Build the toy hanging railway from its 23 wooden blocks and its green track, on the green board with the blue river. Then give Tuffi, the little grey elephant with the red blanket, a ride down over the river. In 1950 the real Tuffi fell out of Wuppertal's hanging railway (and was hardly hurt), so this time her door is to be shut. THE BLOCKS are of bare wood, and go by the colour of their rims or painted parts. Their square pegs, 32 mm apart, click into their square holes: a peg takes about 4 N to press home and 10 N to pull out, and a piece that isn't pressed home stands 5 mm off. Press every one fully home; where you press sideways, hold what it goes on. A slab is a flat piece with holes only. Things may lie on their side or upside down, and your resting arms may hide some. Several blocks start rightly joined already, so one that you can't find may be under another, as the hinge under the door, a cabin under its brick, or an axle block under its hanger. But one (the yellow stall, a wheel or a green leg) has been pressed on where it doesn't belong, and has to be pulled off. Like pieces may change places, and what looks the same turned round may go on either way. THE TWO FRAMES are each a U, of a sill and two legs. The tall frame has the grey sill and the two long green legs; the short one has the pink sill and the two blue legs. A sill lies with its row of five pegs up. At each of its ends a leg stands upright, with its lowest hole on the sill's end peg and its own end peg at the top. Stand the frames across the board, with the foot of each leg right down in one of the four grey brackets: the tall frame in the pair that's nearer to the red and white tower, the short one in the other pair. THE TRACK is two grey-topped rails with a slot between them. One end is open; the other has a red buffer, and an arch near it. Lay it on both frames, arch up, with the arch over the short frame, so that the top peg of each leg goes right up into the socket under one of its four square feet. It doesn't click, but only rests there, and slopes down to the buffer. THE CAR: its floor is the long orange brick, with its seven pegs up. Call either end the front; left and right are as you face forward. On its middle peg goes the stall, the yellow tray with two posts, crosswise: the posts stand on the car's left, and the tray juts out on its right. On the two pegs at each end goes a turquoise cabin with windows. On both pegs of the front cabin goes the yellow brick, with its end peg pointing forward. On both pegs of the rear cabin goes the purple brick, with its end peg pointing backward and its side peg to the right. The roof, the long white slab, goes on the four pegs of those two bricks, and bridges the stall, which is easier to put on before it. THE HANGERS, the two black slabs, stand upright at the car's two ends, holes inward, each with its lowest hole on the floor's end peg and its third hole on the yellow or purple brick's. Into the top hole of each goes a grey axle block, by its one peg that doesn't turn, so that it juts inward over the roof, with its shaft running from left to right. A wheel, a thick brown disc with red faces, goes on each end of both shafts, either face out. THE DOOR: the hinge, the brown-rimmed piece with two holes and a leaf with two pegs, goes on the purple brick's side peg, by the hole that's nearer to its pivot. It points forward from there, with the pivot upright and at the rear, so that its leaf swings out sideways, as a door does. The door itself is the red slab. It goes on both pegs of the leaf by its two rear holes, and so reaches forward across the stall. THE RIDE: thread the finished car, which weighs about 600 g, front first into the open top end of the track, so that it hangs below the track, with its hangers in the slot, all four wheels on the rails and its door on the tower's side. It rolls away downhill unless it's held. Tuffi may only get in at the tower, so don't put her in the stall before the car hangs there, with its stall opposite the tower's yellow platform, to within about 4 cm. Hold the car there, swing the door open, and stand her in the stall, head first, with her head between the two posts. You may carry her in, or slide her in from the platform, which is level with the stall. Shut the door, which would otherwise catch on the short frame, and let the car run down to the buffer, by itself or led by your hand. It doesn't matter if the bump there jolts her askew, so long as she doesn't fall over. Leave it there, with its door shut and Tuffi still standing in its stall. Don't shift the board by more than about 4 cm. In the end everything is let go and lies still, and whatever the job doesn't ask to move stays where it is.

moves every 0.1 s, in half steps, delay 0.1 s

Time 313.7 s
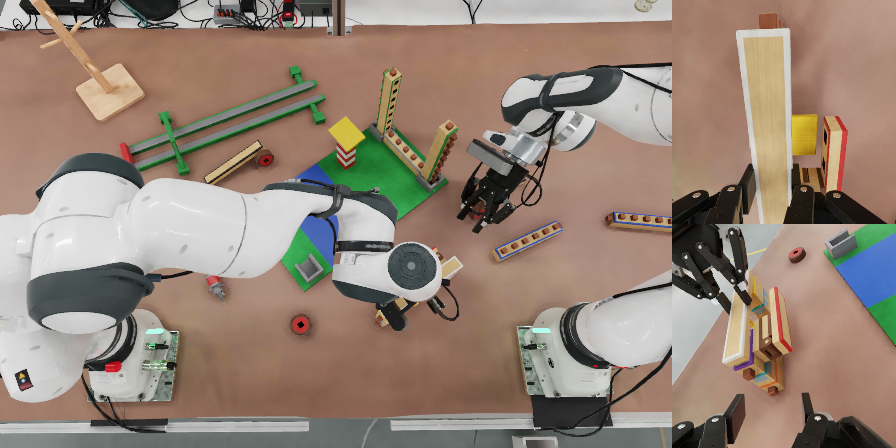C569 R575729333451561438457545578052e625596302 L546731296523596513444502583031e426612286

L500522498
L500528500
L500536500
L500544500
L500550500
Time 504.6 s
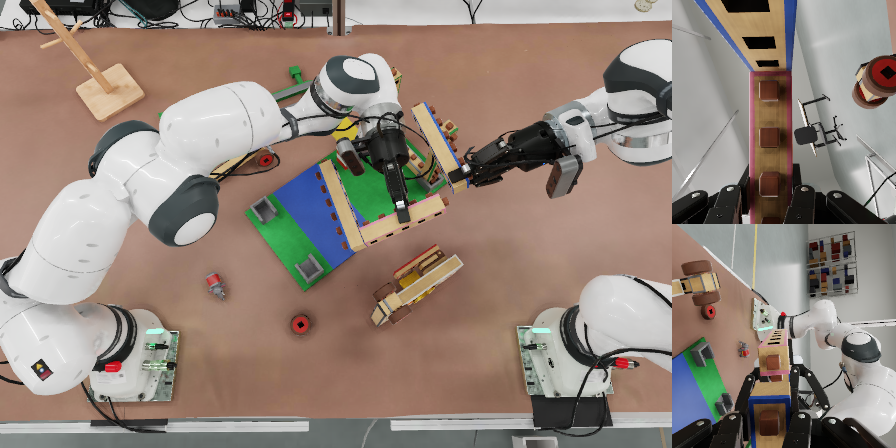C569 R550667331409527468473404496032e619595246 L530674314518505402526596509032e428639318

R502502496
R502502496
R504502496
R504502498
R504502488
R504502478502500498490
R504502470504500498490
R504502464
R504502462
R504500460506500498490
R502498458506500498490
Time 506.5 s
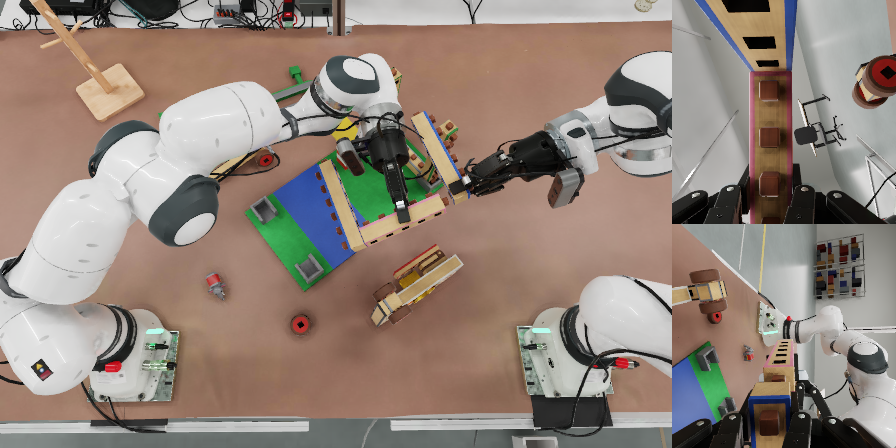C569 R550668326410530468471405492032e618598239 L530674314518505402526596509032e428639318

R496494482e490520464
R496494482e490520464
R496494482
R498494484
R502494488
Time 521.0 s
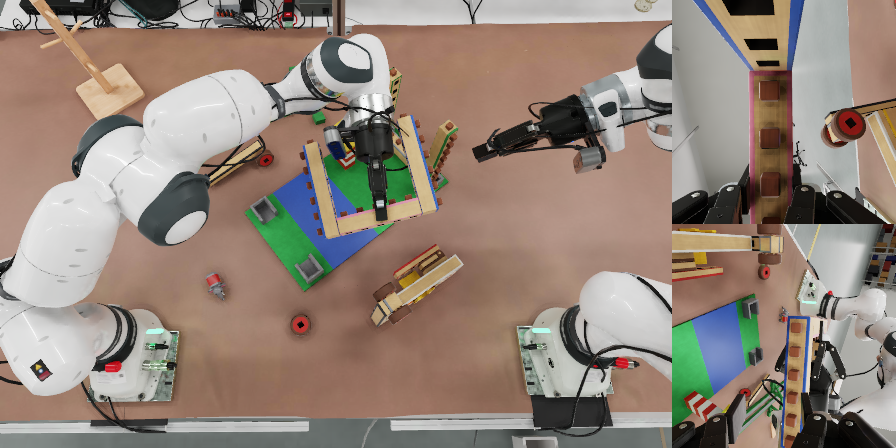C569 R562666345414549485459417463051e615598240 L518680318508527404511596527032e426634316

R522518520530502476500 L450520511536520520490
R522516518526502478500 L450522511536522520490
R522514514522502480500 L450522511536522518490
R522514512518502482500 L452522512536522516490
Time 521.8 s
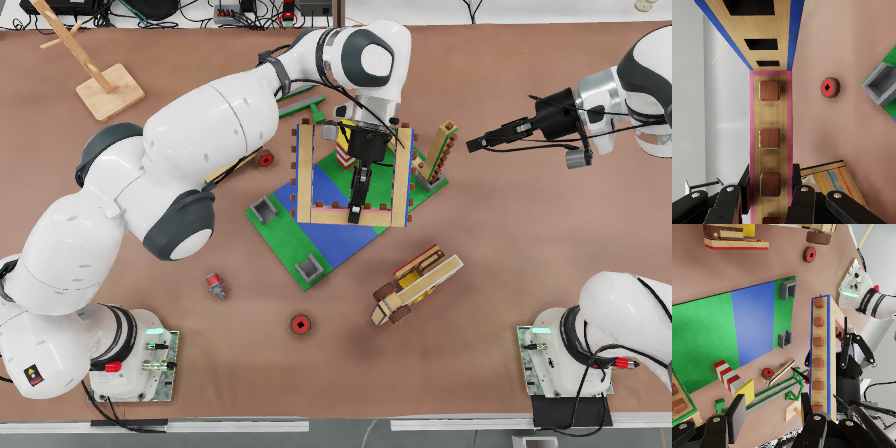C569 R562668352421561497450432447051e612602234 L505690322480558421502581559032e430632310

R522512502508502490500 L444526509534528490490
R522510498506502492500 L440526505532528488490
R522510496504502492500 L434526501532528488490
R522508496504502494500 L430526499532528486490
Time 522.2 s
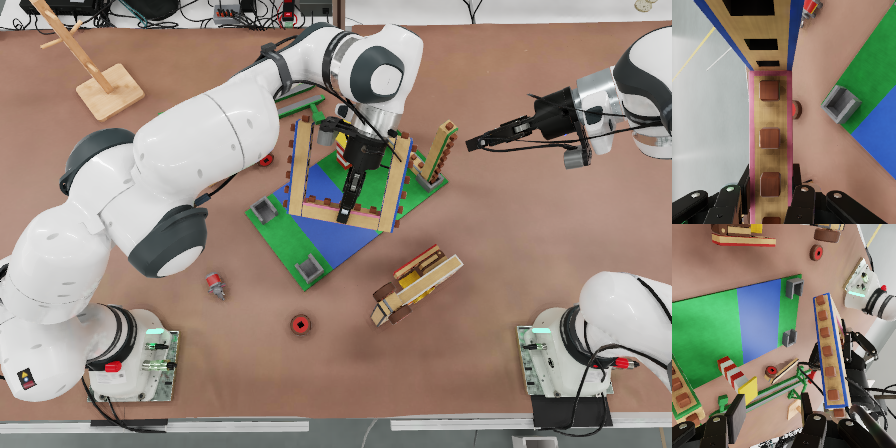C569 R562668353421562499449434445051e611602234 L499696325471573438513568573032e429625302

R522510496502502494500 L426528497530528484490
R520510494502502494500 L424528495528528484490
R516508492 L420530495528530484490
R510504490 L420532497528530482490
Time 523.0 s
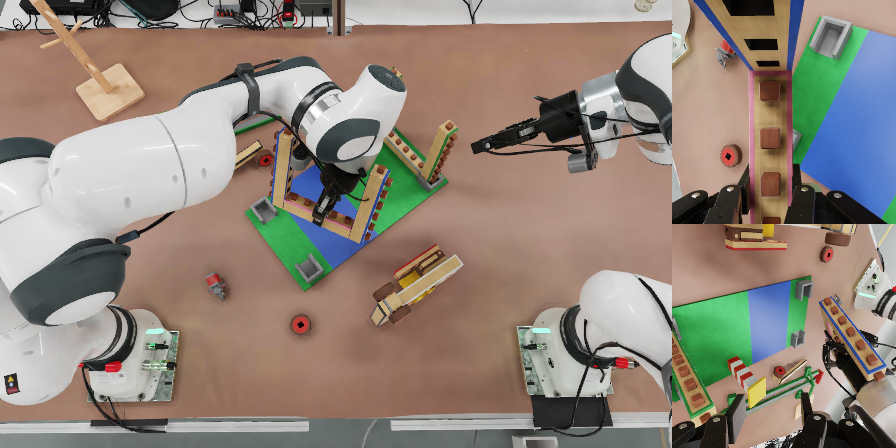C569 R565670352424565502445437444051e609605231 L487707329469592476539535585032e415604285

L420536493524532478490
L422538493524532476490
L422540493524534476490
L424542491524534474490
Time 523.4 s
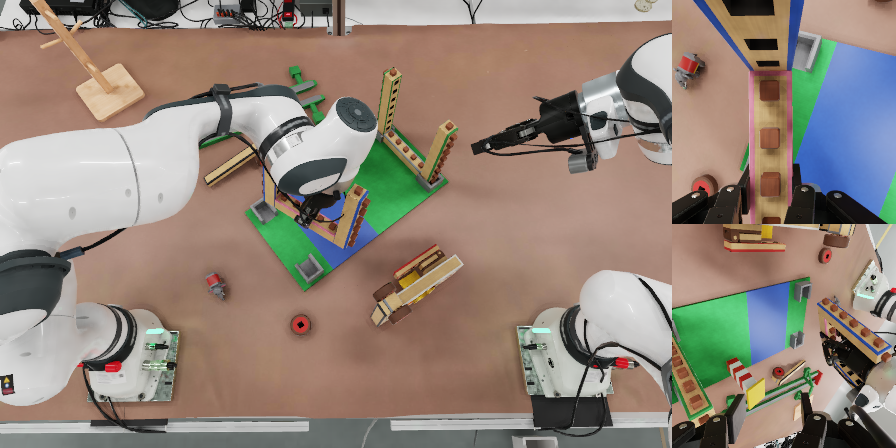C569 R565670352424564501446437445051e609605231 L480714331476597494553518583032e404597281

L428542489522534474490
L430544487522532472490
L432554487516536478490
L432566487510538482490
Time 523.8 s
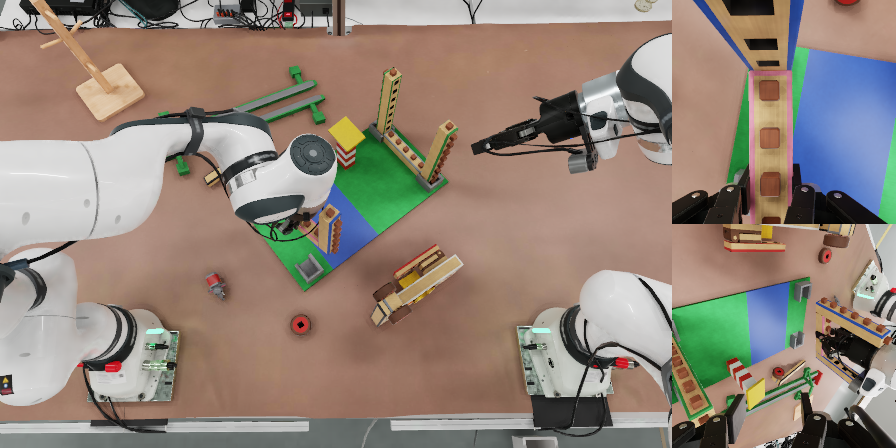C569 R565670352424564501446437445051e609605231 L474721333488599511566500575032e393593278

L444550485502530490490
L452552492498524494490
L460546498498518496490
L464546504500516496490
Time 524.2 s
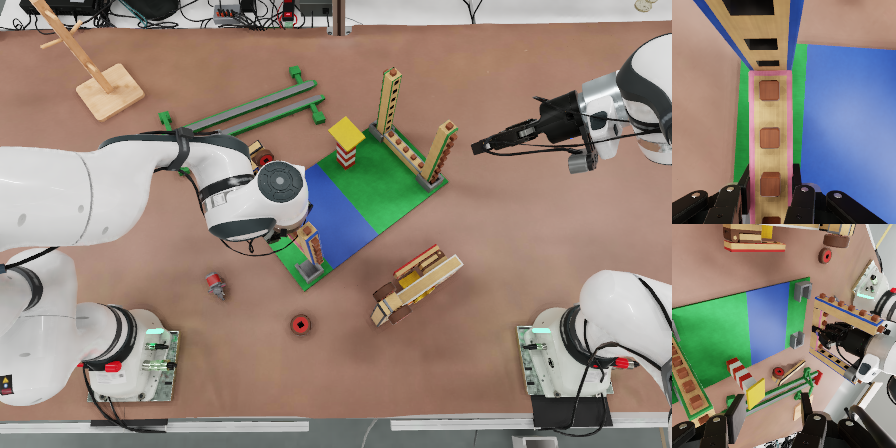C569 R565670352424564501446437445051e609605231 L468730331494599515574494567032e390592278

L470536506500514498490
L474538504500512500490
L480536504500510500490
L484534506500508500490
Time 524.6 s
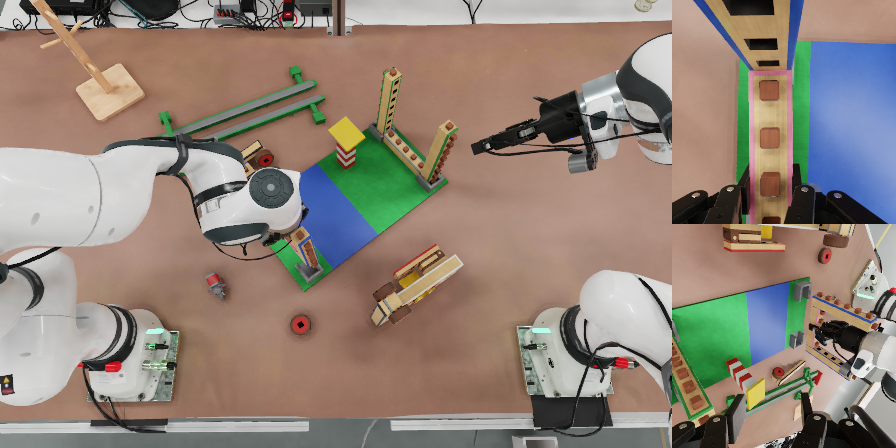C569 R565670352423564501446436445051e609604232 L465735331496599515576493564032e391592279

L484534506500508500490
L482526506498508500490
L482524504498506500490
L482522504498506500490
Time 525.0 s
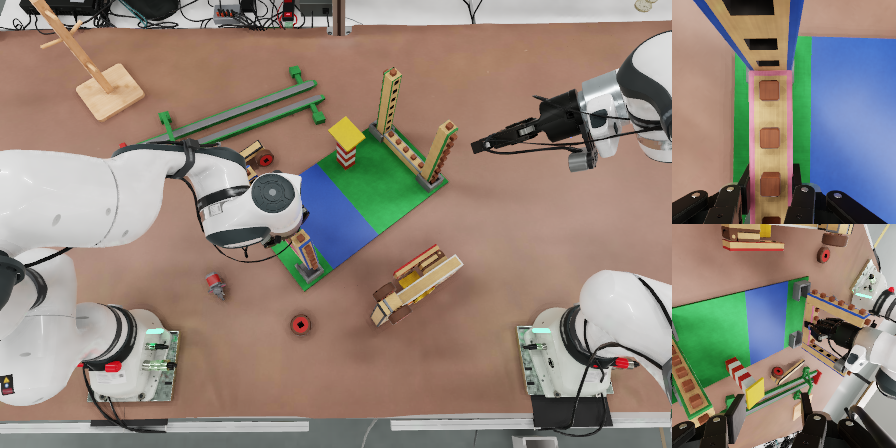C569 R565670352423564501446436445051e609604232 L465739332496599516577493564032e394593279

L484522502498506500490
L486522502498506500490
L486518502498506498490
L486514502498506498490
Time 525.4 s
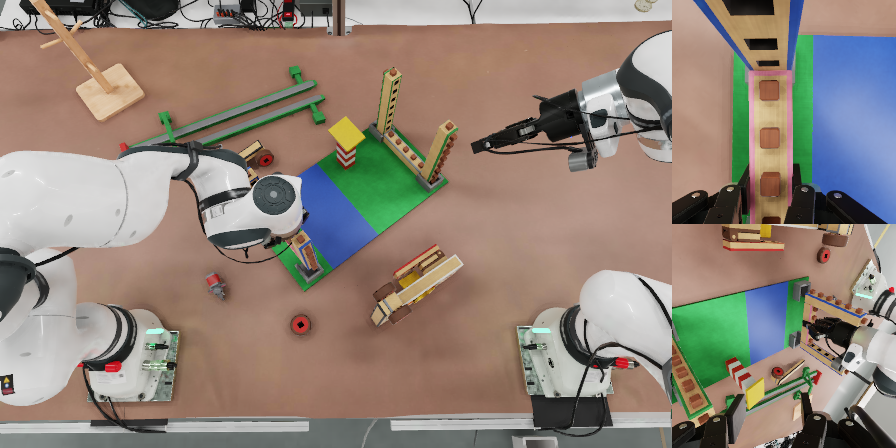C569 R565670352423564501446436445051e609604232 L465741332495599516577493563032e396594280

L486510500
L484506500
L484504500
L484504500
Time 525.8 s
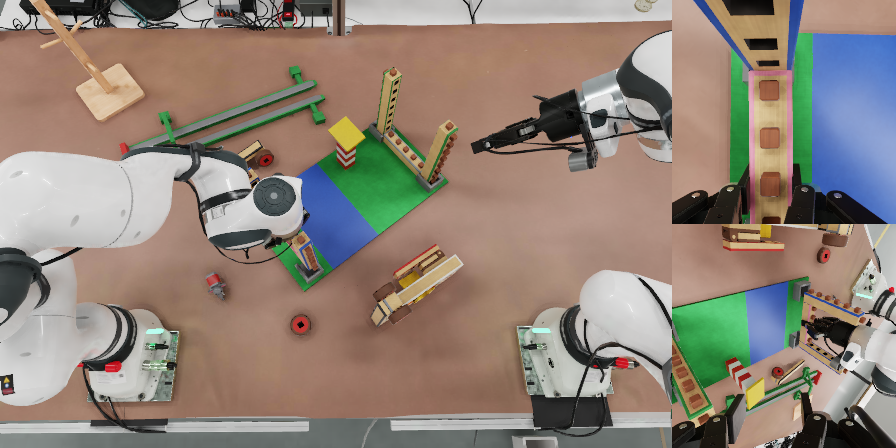C569 R565670352423564501446436445051e609604232 L465742332496599516577493563032e397594280

L484504500
L488502498
L492498496
L498496496
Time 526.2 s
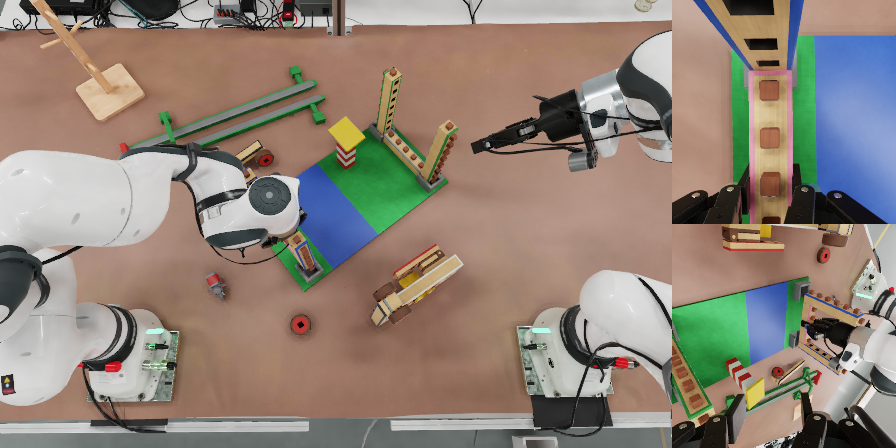C569 R565670352423564501446436445051e609604232 L463743333496599516579493561032e397594280

L502494496
L502492496
L502492496
L502494496
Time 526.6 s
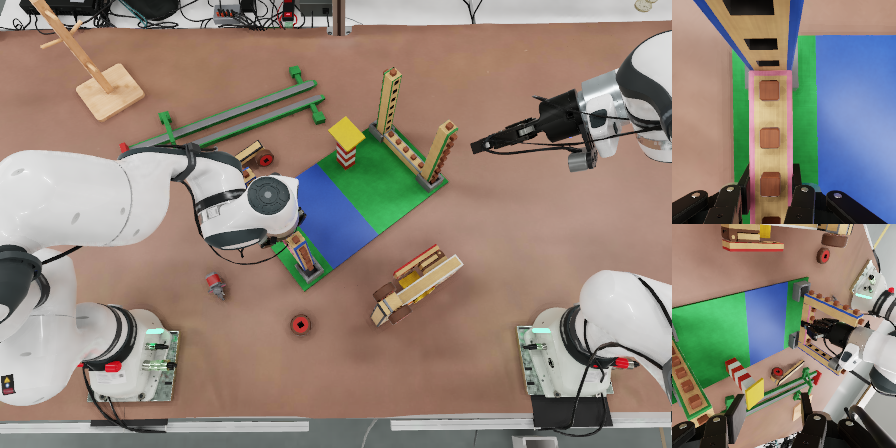C569 R564670352423564500446436445051e609604232 L463743333496599516579493561032e397594280

L500496496
L498498496
L498500496
L498500496
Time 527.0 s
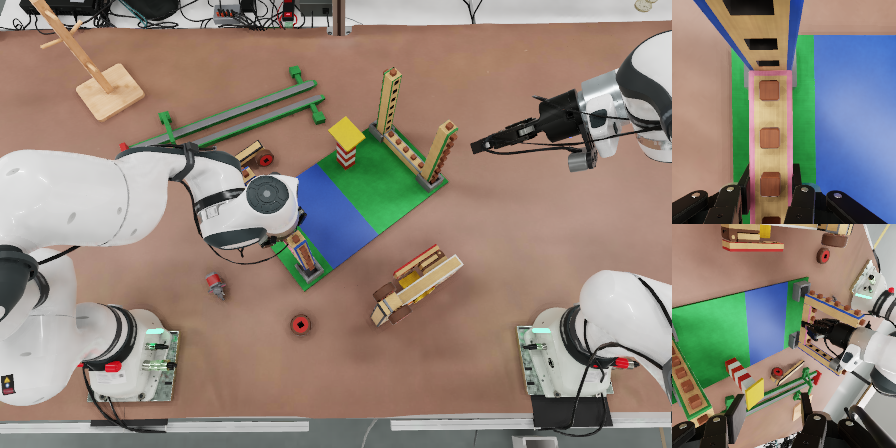C569 R564670352423564500446436445051e609604232 L464743333497599515578493562032e396594280

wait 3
L500504498
L502508498
L502512498500498502490
L502516500
L502518502
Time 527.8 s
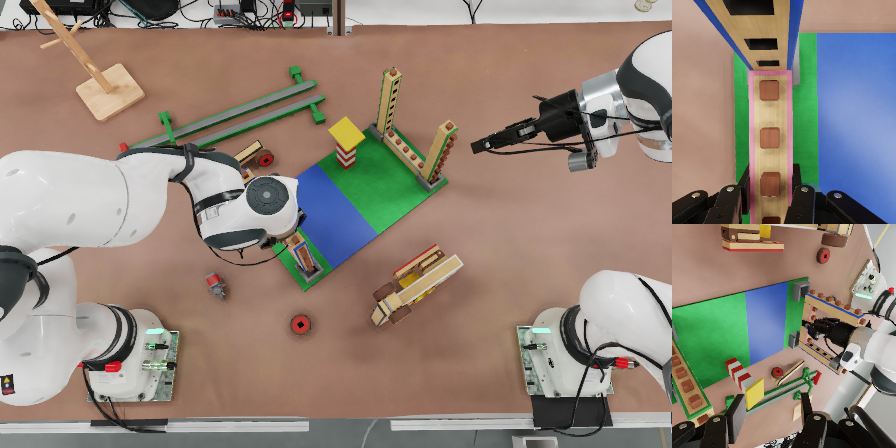C569 R565670352423564501446436445051e609604232 L463743332497599515578493562032e396594280

L504522502
L504524504
L506526504
L506528506
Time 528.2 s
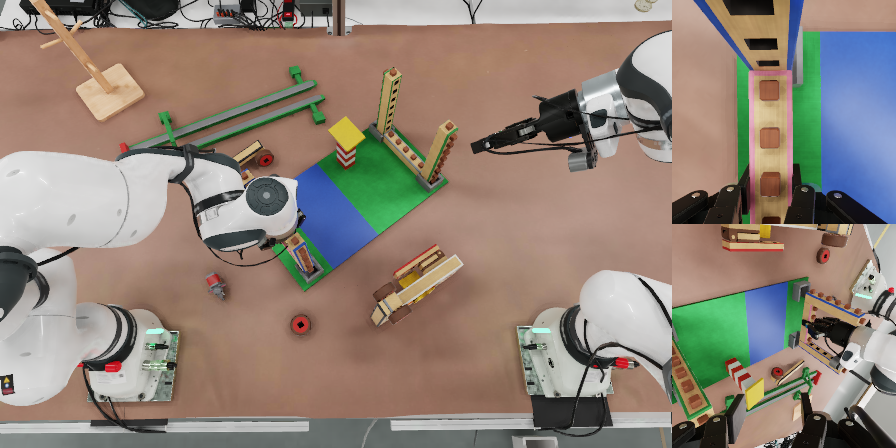C569 R565670352423564501446436445051e609604232 L463743331496599515578494562032e396594280

L508530506
L508530508
L510530508
L512532508
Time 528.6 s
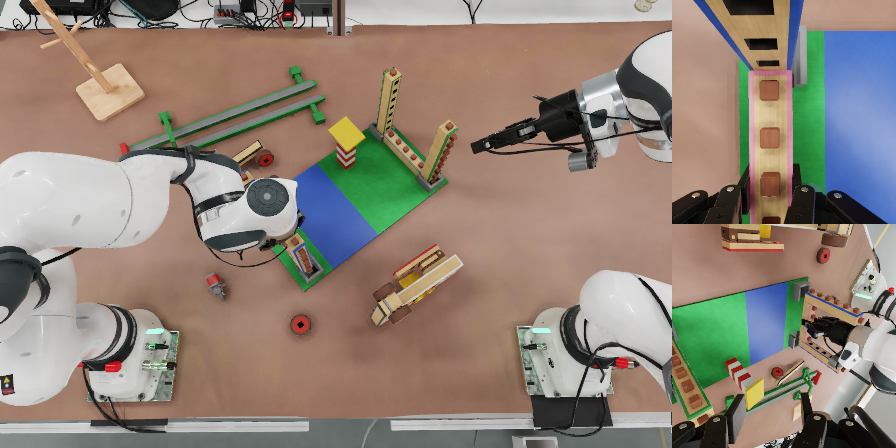C569 R565670352423564501446436445051e609604232 L462745331496599514578494562032e397594280

L512532508
L512530508
L512526508
L512524508
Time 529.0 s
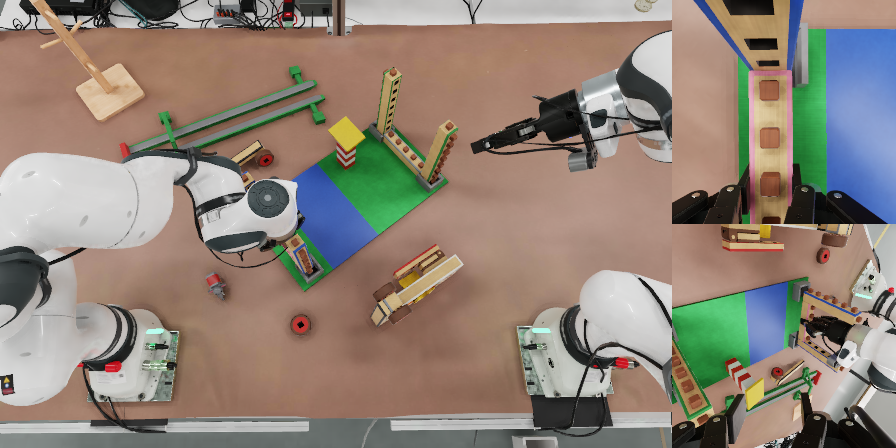C569 R565670352423564501446436445051e609604232 L462746331496599514578494562032e399595280

L512520508
L514520508
L512518506
L510516506
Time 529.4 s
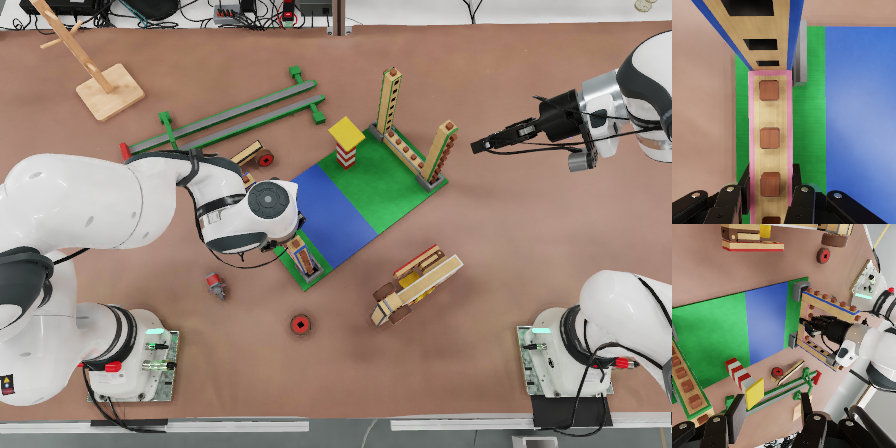C569 R565670352423564501446436445051e609604232 L463747331496599515578494562032e400595281

L504512506
L500506504
hold
L500494504
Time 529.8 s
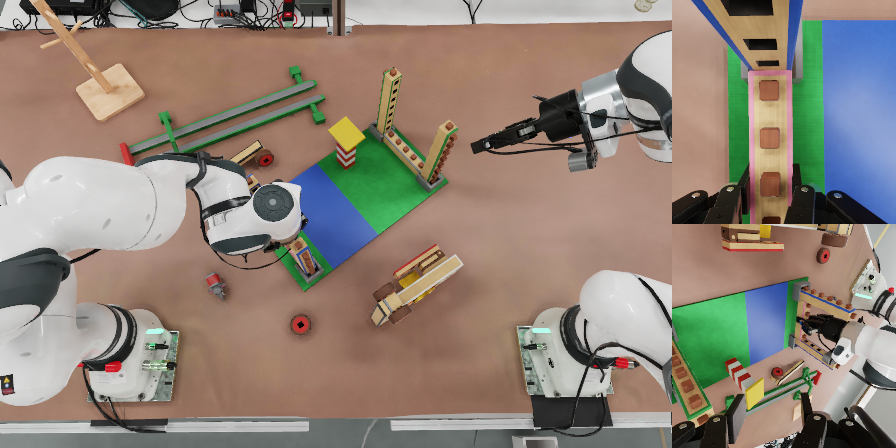C569 R565670352423564501446436445051e609604232 L464750332495599515579494562032e403597281

L500490502
L500490502
L502490500
L502490500
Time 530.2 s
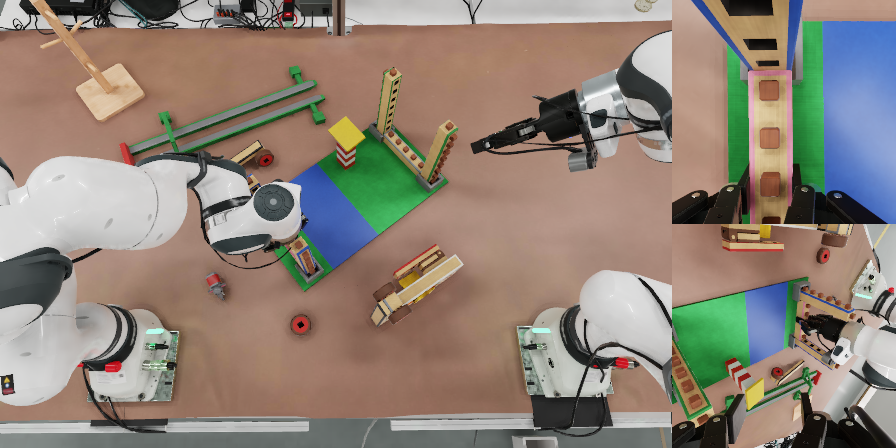C569 R565670352423564501446436445051e609604232 L464750332495599515578494562032e403597281

L502490500
L502490500
L502490500
L502496500
L502502500
L502508500
L500512500
L500518500
L502522500
L500526500
L500528500
L500532500
L500534500
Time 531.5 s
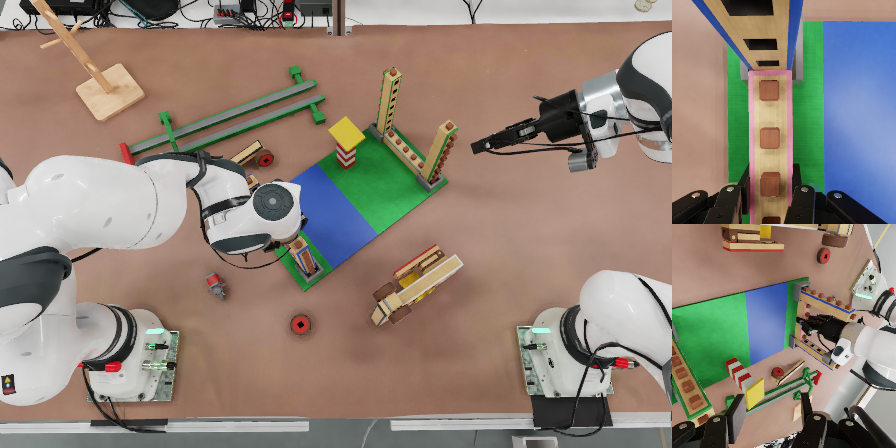C569 R565670352423564501446436445051e609604232 L464750332496599515578494562032e403597281

L500534502
L500534502
L500534502
L500532502
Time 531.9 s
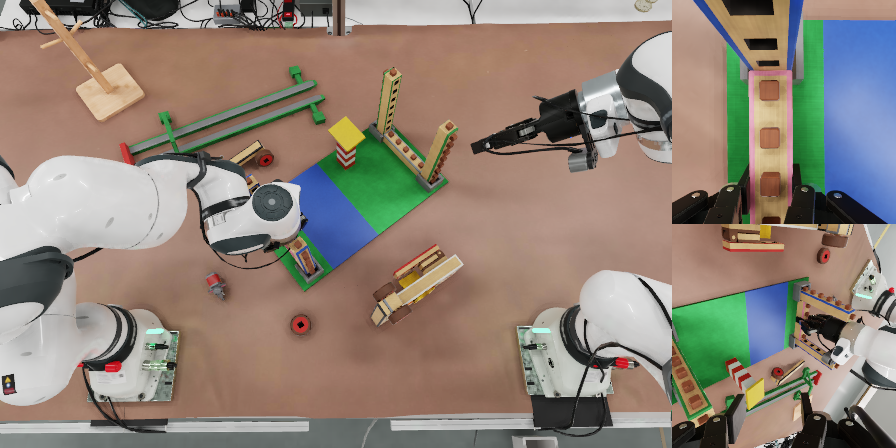C569 R565670352423564501446436445051e609604232 L464751332496599515578494562032e404597282

L500530502
L500530502
L500530502
L500528500
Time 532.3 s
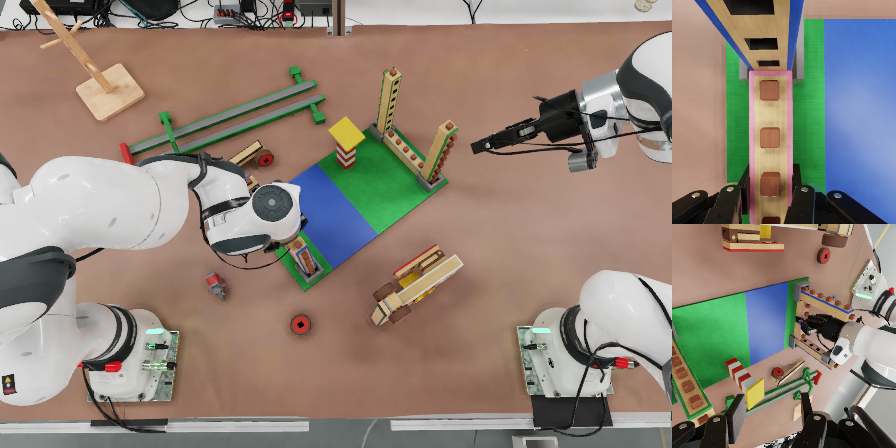C569 R565670352423564501446436445051e609604232 L464752332496599515578494562032e404597282

L502520500
L502510500
hold
hold
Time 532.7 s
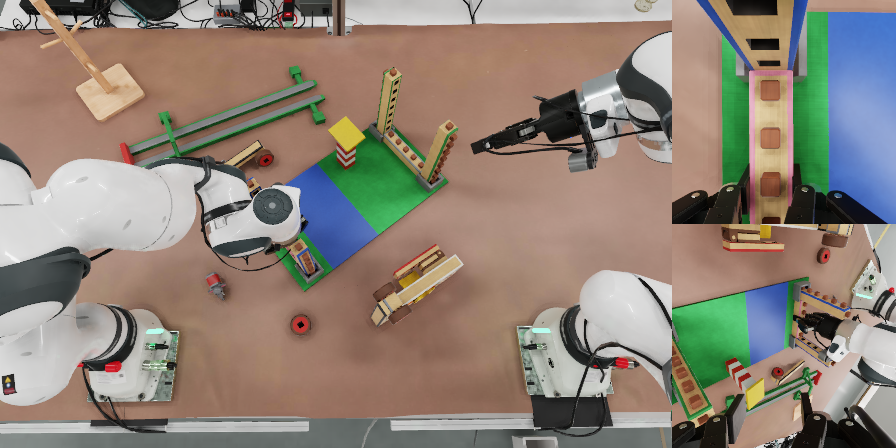C569 R565670352423564501446436445051e609604232 L464754332496599515578493562032e407599282

hold
L500500500500502502519
L500500500500502502519
L500500500500502502519
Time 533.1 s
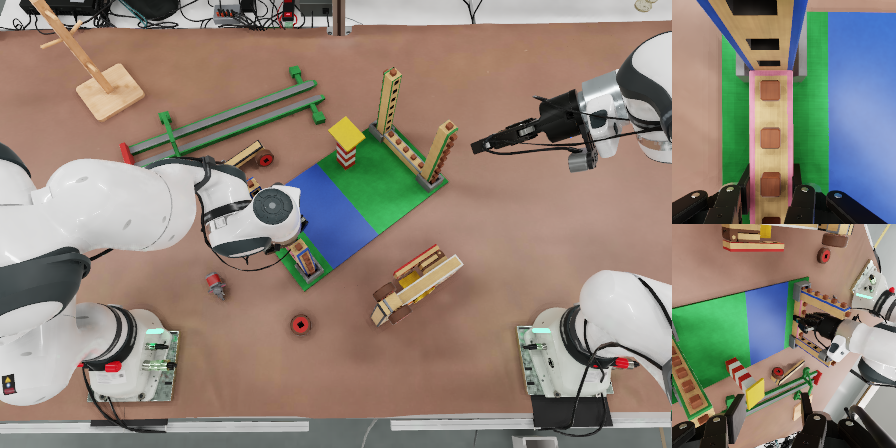C569 R565670352423564501446436445051e609604232 L464754332497599515578493562034e407599282

L500502500500502502514
L494502496
L492502494
L492500494
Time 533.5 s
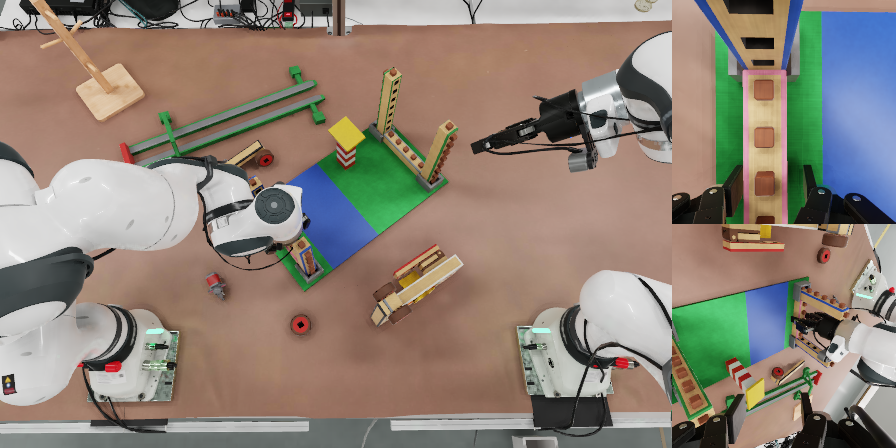C569 R565670352423564501446436445051e609604232 L465755333497599516578493562051e408599282

L492498496
L494498496
L494498496
L494498496
L496498496
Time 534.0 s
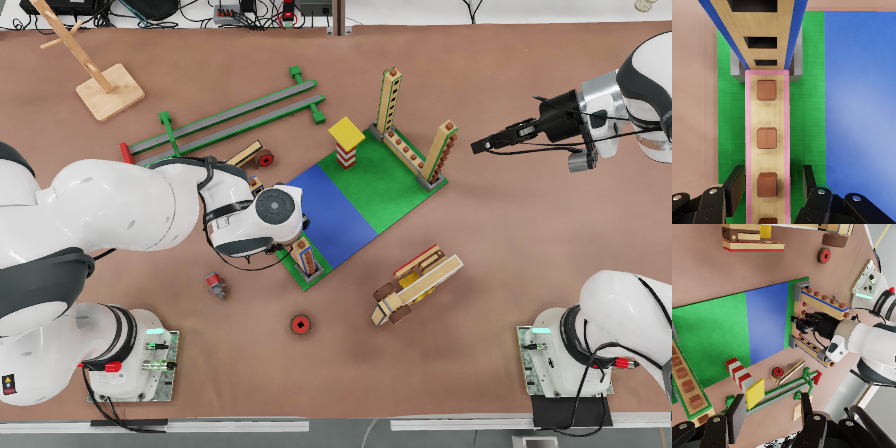C569 R565670352423564501446436445051e609604232 L464755332496599515578493562051e408599282

L496496498
L498496498
L498496498
L498496498
L498496498
L498496500
L498496500
L498496500
L498496500
L498496500
L498496502
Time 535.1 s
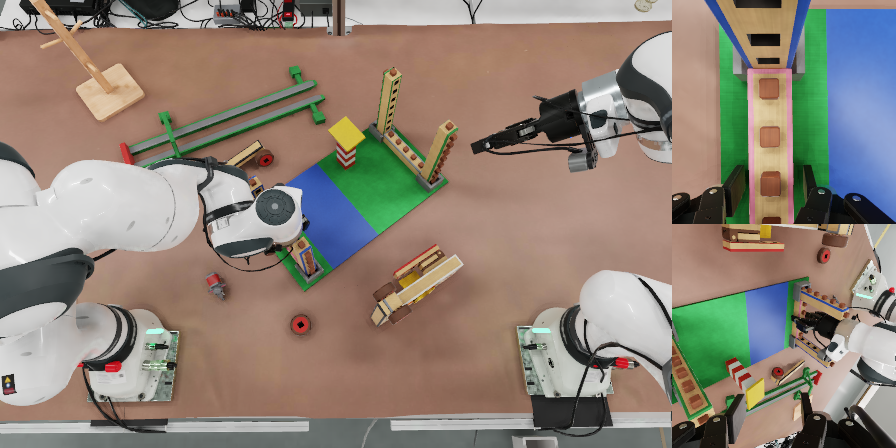C569 R565670352423564501446436445051e609604232 L464755332496599515579494562051e408599282

hold
hold
hold
hold
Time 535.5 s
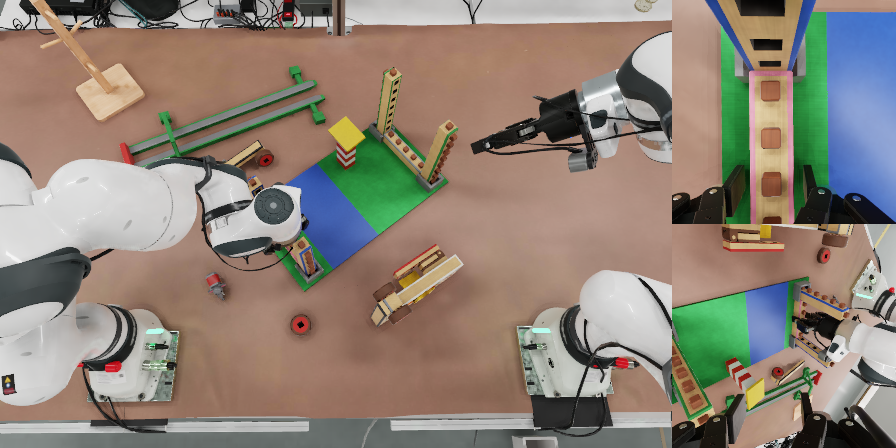C569 R565670352423564501446436445051e609604232 L464754332496599515578494562051e407599282

hold
L500494500
L500488500
L500476500
L500466502
L500450502
L498438502
L498424504
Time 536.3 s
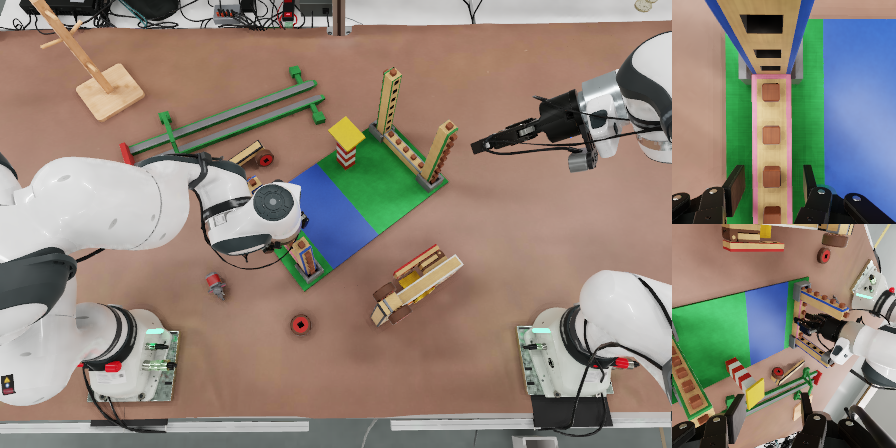C569 R565670352423564501446436445051e609604232 L464750332496599515578494562051e403597281

L496416504
L496402504
L494392506
L496372506
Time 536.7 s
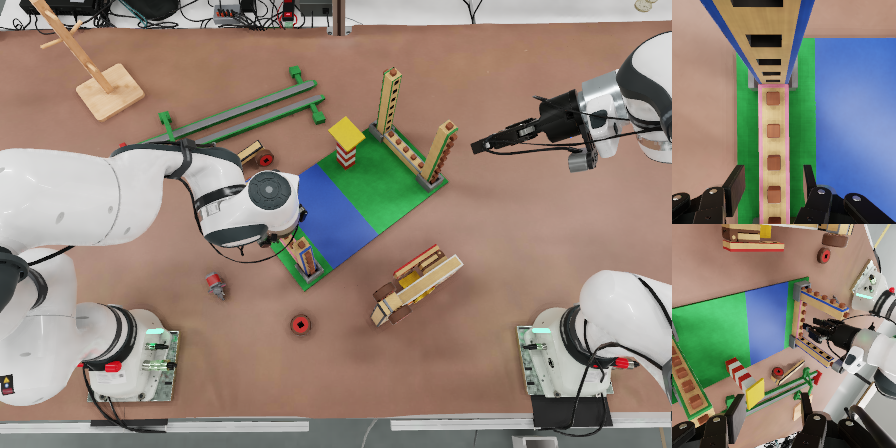C569 R565670352423564501446436445051e609604232 L463738332495599514578495562051e392593279

L498356508
L498344514
L498338520504504500500
L492342536504512500500
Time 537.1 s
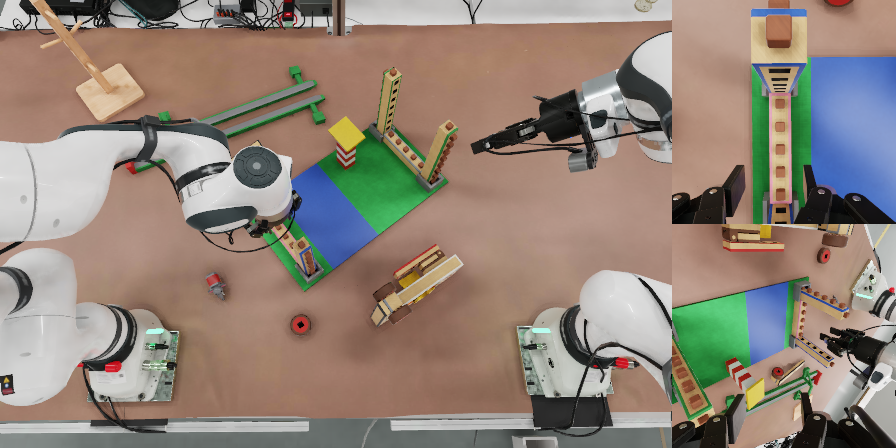C569 R565670352423564501446436445051e609604232 L462719332496599513578495562051e376590276

L483350552504520502500
L469372578504532502500
L459394600504540502500
L453426608504544504500
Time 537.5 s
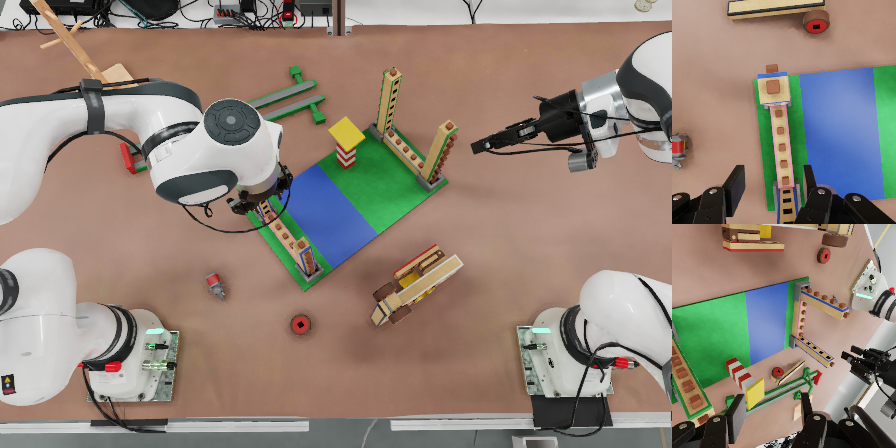C569 R565670352423564501446436445051e609604232 L457696339498599512587496550051e362590274

L453450608502544504500
L465468586504534504500
L467478584504536506500
L467482588504538506500
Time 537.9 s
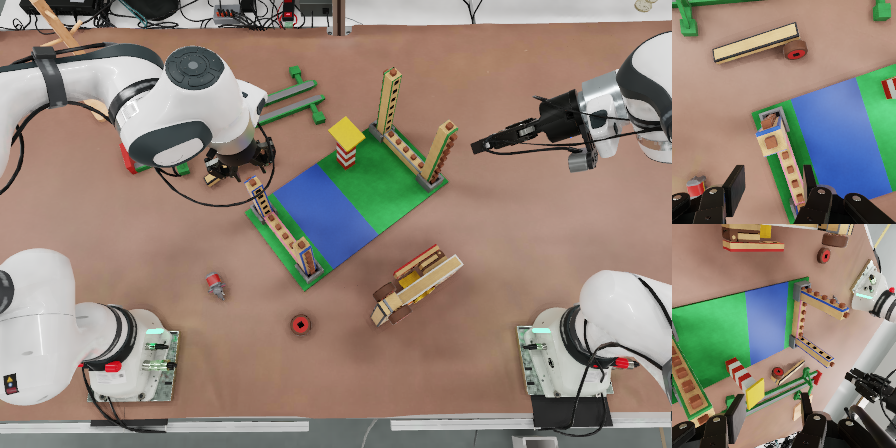C569 R565670352423564501446436445051e609604232 L450691350500599511594496533051e358590275

L473484578506532506500
L469488588506532506500
L467494596506536506500
L475496588506532506500
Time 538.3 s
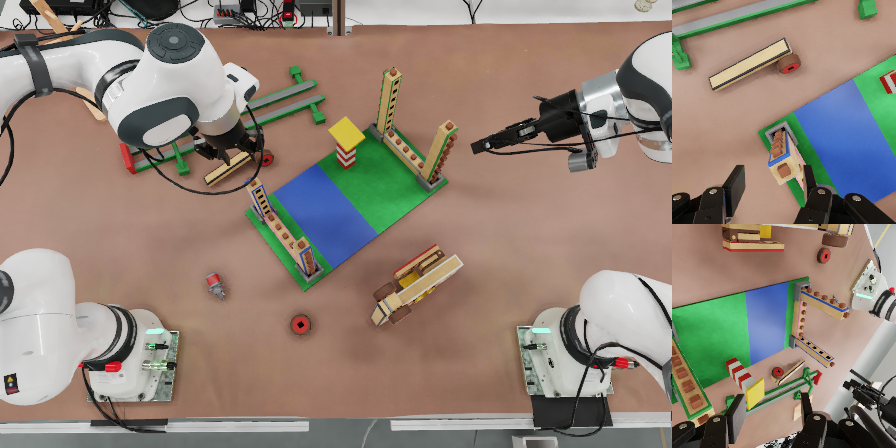C569 R565670352423564501446436445051e609604232 L444690358502600509599497514051e357591276

L473504596506532506500
L473510602506534506500
L481512594506530506500
L479518598506532506494
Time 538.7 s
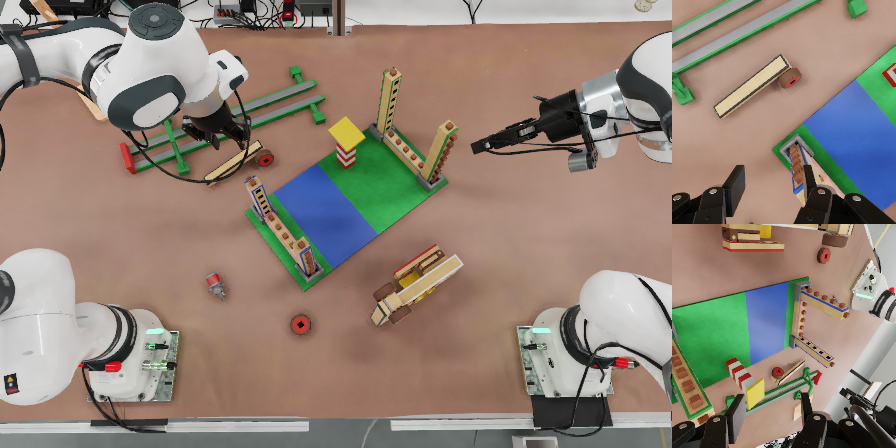C569 R565670352423564501446436445051e609604232 L437691367503600508600498495051e357591278

L481522600504534506494
L487520592504530504494
L483526598504530506500
L481530602504532506500
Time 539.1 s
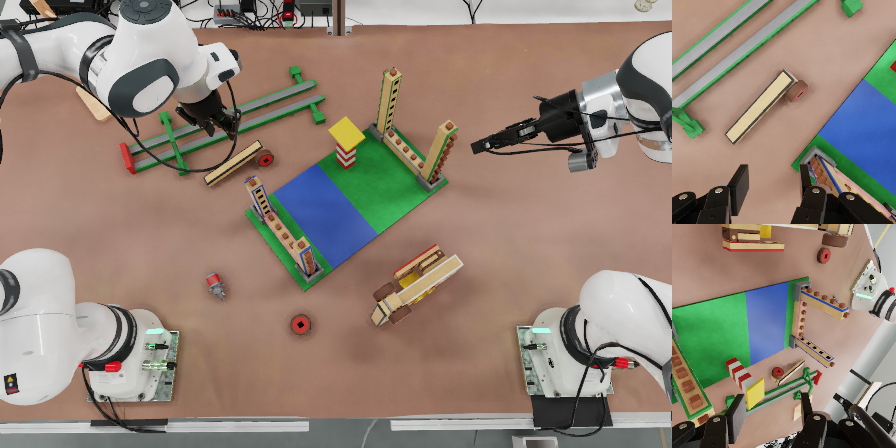C569 R565670352423564501446436445051e609604232 L431695376503600506597498477045e361591280

L485526596504530506500
L481532600504530506500
L479536604506532508500
L481534600506530508500
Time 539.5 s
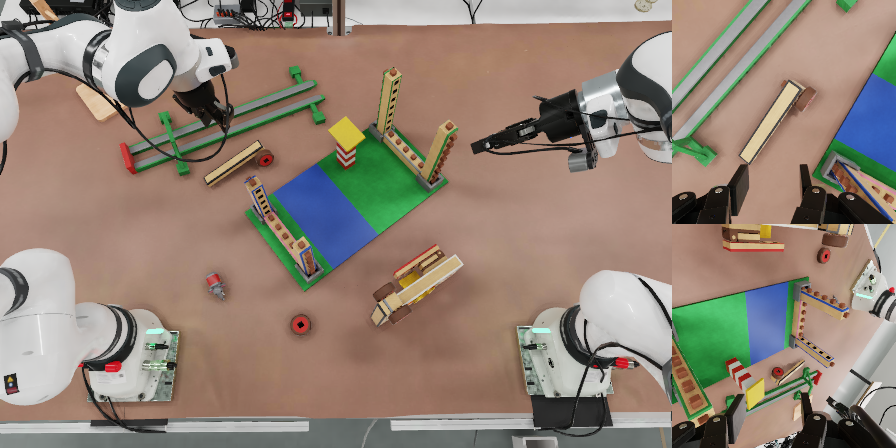C569 R565670352423564501446436445051e609604232 L426700385505600504592497460045e369591283

L477540606506532508500
L473544610506532510500
L471544608508530510500
L467548610508532512500e611538561
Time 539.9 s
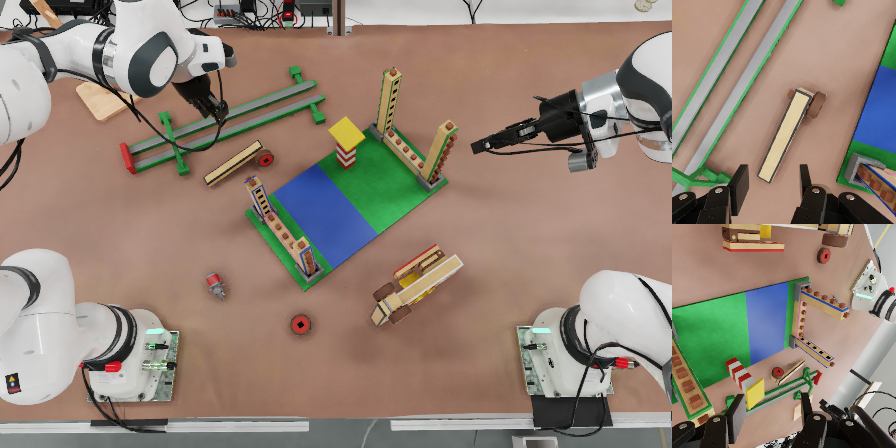C569 R565670352423564501446436445051e609604232 L422705394506600502583496444045e380592288

L467554610506534510500
L473552604504532508500
L471560604504532508500
L471564604504532508500
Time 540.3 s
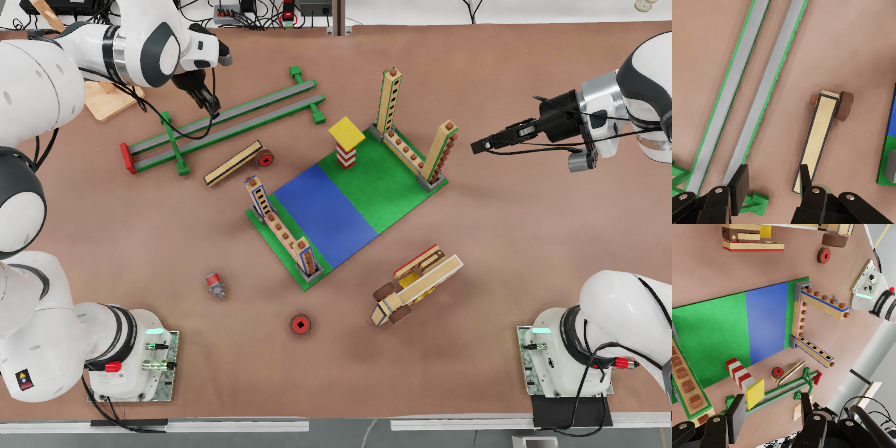C569 R565670352423564501446436445051e609604232 L415711405504600502572498431045e390596294

L475566600502532508500
L475574598502532508500
L475582596500532508500
L475588594500532506500
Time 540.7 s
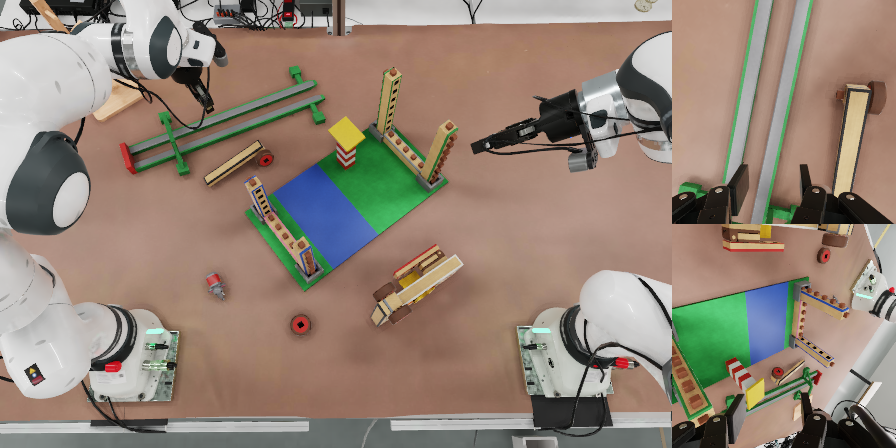C569 R565670352423564501446436445051e609604232 L410718414503600501559499419045e397602303

L485572576500522506500
L489578570500518504500
L495580562500516504500
L497584558500516502500
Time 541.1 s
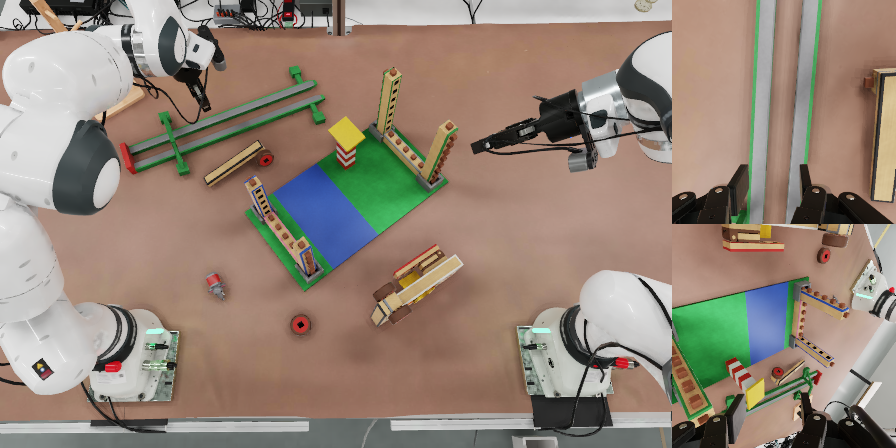C569 R565670352423564501446436445051e609604232 L405727422501600500548500412045e401608312

L499570550502510502500
L500568546502508502500
L502564540
L506560536e504542542
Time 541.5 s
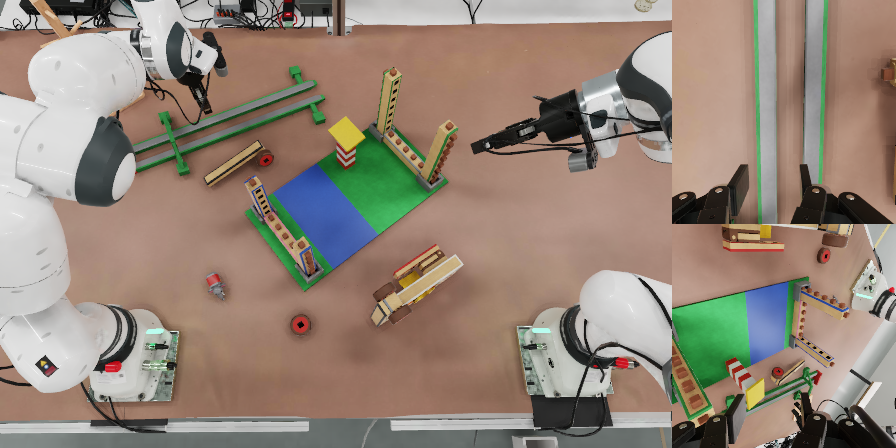C569 R565670352423564501446436445051e609604232 L404734425499600499543499410045e402613317

L506558536502502500500e502540540
L504550532
L502548530
L502546528
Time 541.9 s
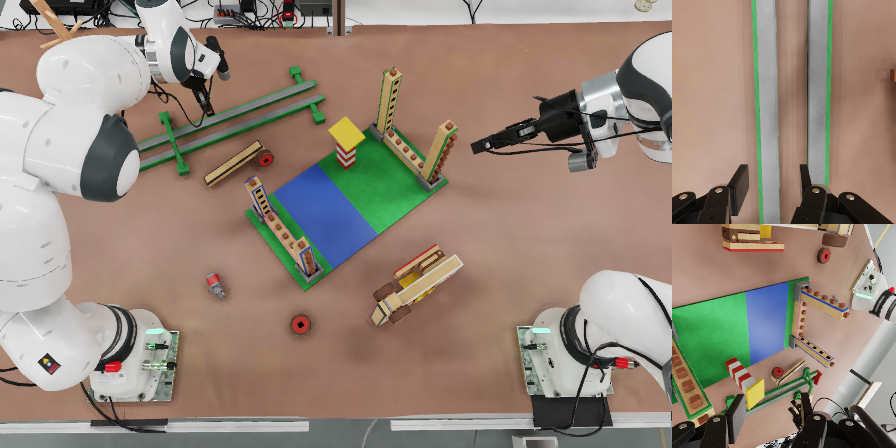C569 R565670352423564501446436445051e609604232 L404738426500600499542499409045e402615319

L504548526
L504550526
L504548526
L504544526
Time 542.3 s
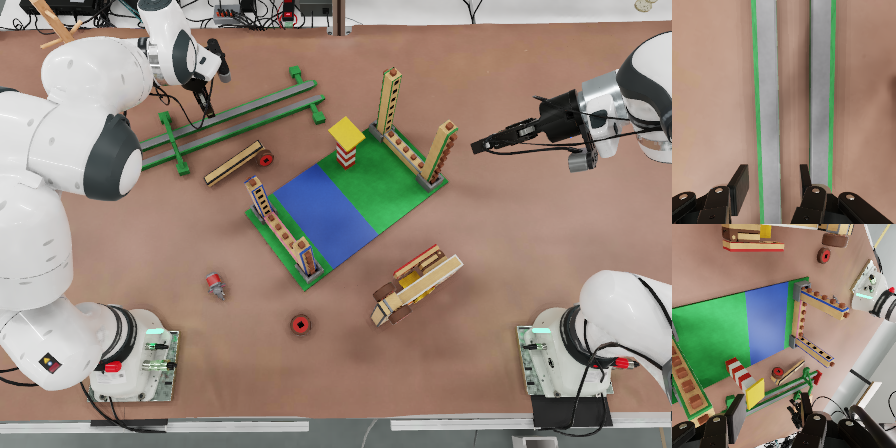C569 R565670352423564501446436445051e609604232 L404741426499600499541499409045e402616320

L504538526
L506534526
L506532526
L506528522
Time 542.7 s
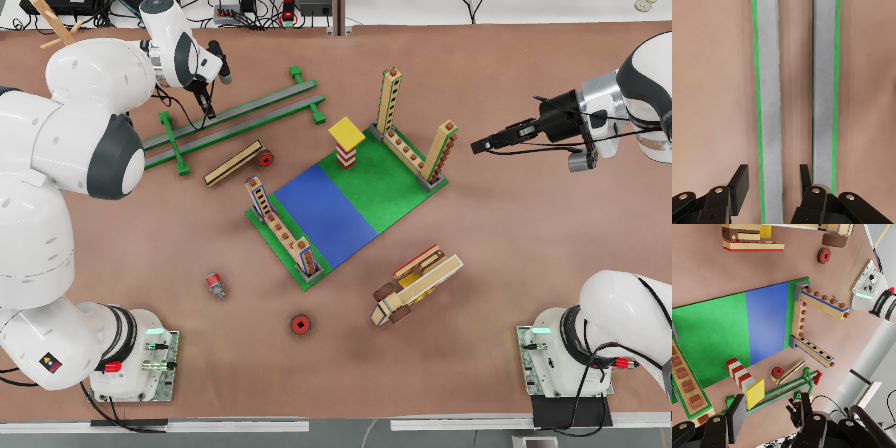C569 R565670352423564501446436445051e609604232 L404743427499600499541499409045e403618321

L502522516
L502512508
hold
L502494498
